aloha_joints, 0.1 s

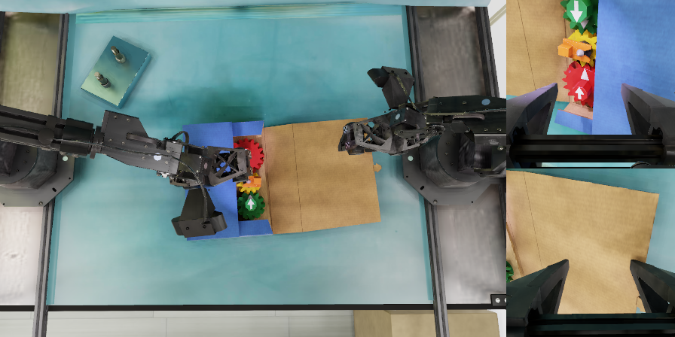R joints -10 -32 65 10 36 69, 18 -252 81, -2 36 -93, 6 -93 -36, 61. L joints -8 9 16 8 44 72, -40 17 114, 5 -36 -93, -9 93 -36, 64. Camera -160 -29 823, 18 0 -98, 0 -100 0
[-0.136, 0.154, 0.281, 0.134, 0.764, 1.263, 1.00, -0.178, -0.552, 1.139, 0.174, 0.620, 1.197, 0.96]

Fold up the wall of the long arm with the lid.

[-0.202, 0.012, 0.428, 0.185, 0.702, 1.118, 1.00, -0.164, -0.552, 1.087, 0.157, 0.671, 1.226, 0.95]
